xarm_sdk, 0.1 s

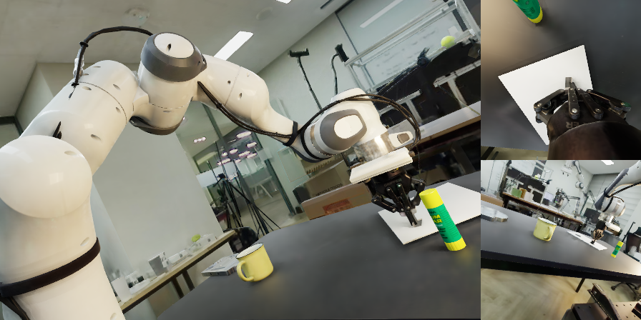R 673 -165 24, 1 0 -100, -16 99 0, 2. Camera -86 -463 286, 72 69 7, 64 -63 -44
arm.set_servo_cartesian([673.2, -164.6, 24.1, -179.9, 0.8, -170.6])
arm.set_gripper_position(21)

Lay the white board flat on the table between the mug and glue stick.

arm.set_servo_cartesian([666.0, -163.9, 38.6, -179.9, -0.4, -170.2])
arm.set_gripper_position(0)
